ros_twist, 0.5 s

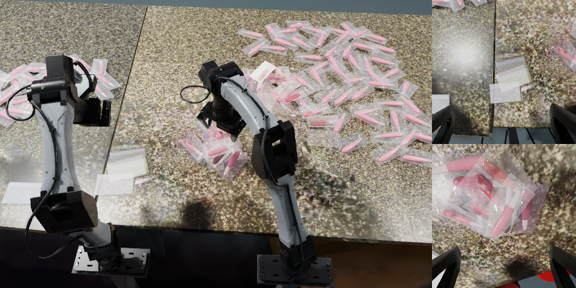R 369 -36 152, 2 2 -100, -48 -88 -3, 91. L 278 312 305, 46 1 -89, 2 -100 0, 98. Camera -357 -56 1102, 58 3 -81, 5 -100 0

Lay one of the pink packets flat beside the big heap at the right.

right_twist: {linear: {x: -0.003, y: 0.011, z: -0.039}, angular: {x: 0.02, y: 0.02, z: -0.44}}
right_gripper: {position: 0.090}
left_twist: {linear: {x: 0.000, y: 0.000, z: 0.000}, angular: {x: 0.00, y: 0.00, z: 0.00}}
left_gripper: {position: 0.098}
